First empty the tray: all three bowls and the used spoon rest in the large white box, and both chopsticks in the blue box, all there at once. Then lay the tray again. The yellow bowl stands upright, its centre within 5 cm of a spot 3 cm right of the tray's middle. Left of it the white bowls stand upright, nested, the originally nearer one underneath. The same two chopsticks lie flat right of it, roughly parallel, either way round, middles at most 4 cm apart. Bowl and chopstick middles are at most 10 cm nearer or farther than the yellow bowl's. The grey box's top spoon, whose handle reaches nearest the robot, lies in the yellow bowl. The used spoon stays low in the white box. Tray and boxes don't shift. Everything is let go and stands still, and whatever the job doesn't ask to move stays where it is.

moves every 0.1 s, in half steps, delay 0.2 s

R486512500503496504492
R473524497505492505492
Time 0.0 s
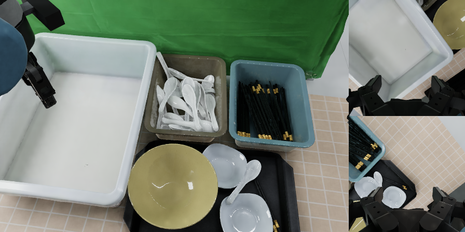C555 R586617317501600500563499423085 L434612338502600500567498426085

R435558494512482515473
R400590491519472522473
R363622488524462529464
R339644485529454535465
R322656483530450540471
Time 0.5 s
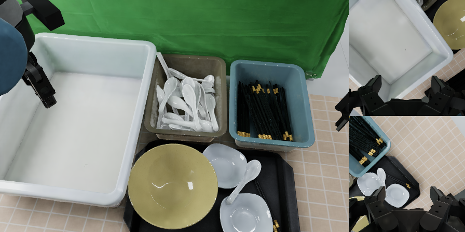C555 R578624317494600505569508428063 L434612338502600500567498426085

R314662480530448542476
R312666478528446547489
R309666477528446547492
R321656477524448545500
R332644478522452542500
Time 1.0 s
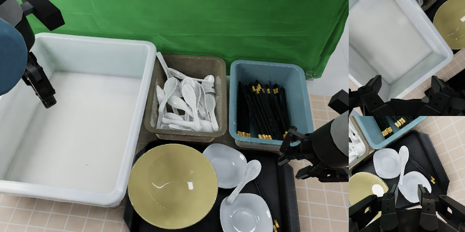C555 R551647315471594516581533451034 L434612338502600500567498426085

R362618480517462534500
R391594482512470529500
R423566484509480519500
R448546487504486514500
R468528490503492508500
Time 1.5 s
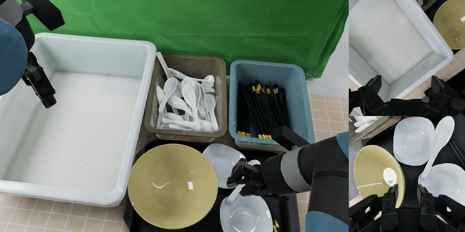C555 R530665313450585516581552473034 L434612338502600500567498426085

R481518492501494506500
R489510495
R493508495
R495506495
R497504496
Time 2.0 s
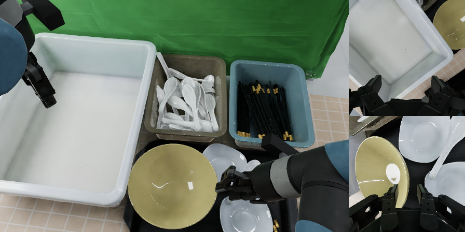C555 R526668312447583516580555476034 L434612338502600500567498426085

R497504496
hold
hold
hold
hold
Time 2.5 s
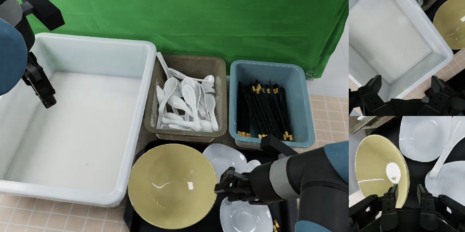C555 R526669312446583515580556477034 L434612338502600500567498426085

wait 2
R494510503
R486522504
R473544508
R461562511
R459564511
R461562511
R469548508
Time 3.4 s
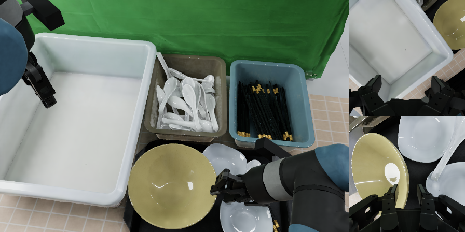C555 R523675313446583515580556477034 L434612338502600500567498426085

R474538505
R482526504
R488518502
R492512501500502498483
R496508501500502498483
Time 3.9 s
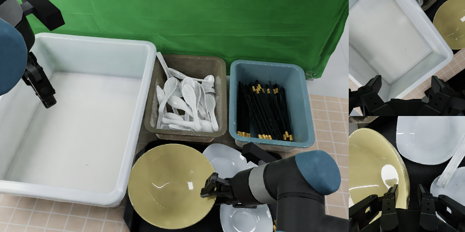C555 R519681314446583515580556477034 L434612338502600500567498426085

R498504500500500498483
hold
hold
hold
hold
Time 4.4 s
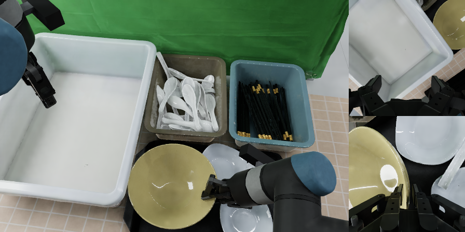C555 R518682314447583515580555476017 L434612338502600500567498426085

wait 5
R500500500500500500483
R500500500500502500483
R500500500500502500483
hold
R508492499500500500493
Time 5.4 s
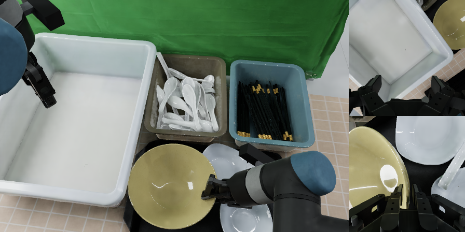C555 R518682314447584515580555476006 L434612338502600500567498426085

R518482496500500500493
R535464493500500502493
R550446493
R550440493
R544436494
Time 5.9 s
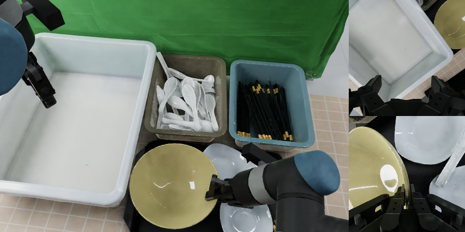C555 R521679313447584515580555476007 L434612338502600500567498426085

R532448496
R522458499
R512472500
R506482501
R504488501
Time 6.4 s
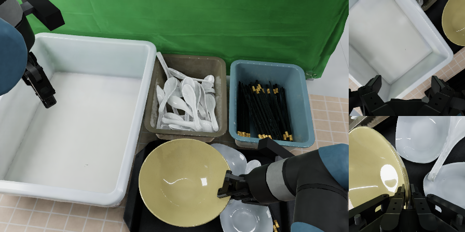C555 R526672312447583515580555476007 L434612338502600500567498426085

R502492502
R503494504
R501496504
R501498504
hold
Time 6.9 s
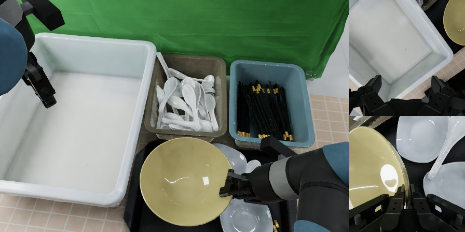C555 R527671312447583515580555476007 L434612338502600500567498426085

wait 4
R498486502
R497470506500502498493
R485428522500508498493
R474392536500514498493
R447358559500520500493
R424336579500526500493
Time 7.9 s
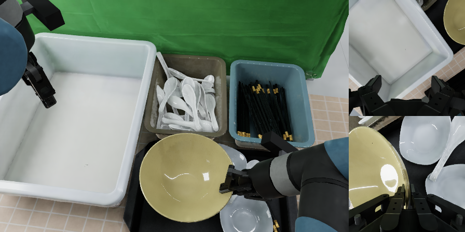C555 R526665314447583517579555475007 L434612338502600500567498426085

R390344599500528500493
R362356613500532500493
R335390625500532500493
R316418631500532500493
R300454633500530502493
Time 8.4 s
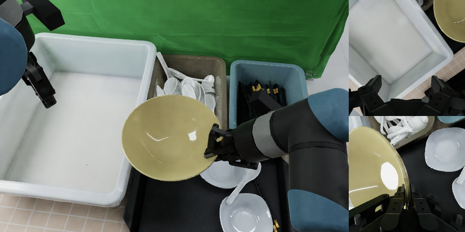C555 R512643328450584524576555464007 L434612338502600500567498426085

R292482634500530502493
R288508633500528502493
R287528631500528502493
R291550628500528500493
R293566628500528500493
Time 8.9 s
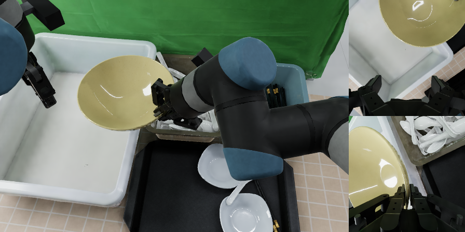C555 R483638349454583531569555453007 L434612338502600500567498426085

R301588625500528500493
R308606622500528500493
R322628616500528500493
R335646611500526500493
R359652595500524500493
